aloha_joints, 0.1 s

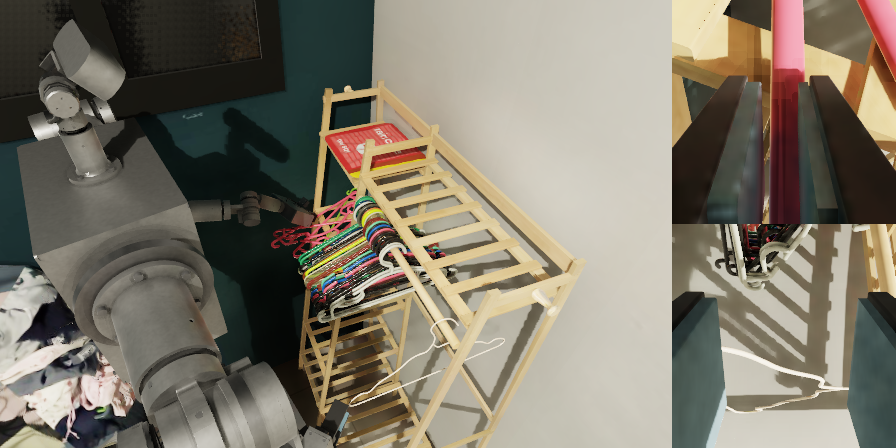R joints 85 -47 9 78 -123 -74 -121, 219 -295 145, 86 50 6, -8 1 100, 30. L joints -93 -94 107 -76 27 35 -41, 550 373 15, 76 0 -65, 11 -99 12, 7. Camera 20 -580 955, 41 62 -67, 83 -55 0
[-1.629, -1.640, 1.868, -1.331, 0.478, 0.603, -0.720, 0.09, 1.478, -0.815, 0.150, 1.355, -2.146, -1.283, -2.106, 0.36]

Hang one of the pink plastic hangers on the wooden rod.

[-1.616, -1.634, 1.872, -1.368, 0.468, 0.612, -0.716, 0.00, 1.481, -0.816, 0.149, 1.344, -2.147, -1.287, -2.100, 0.36]
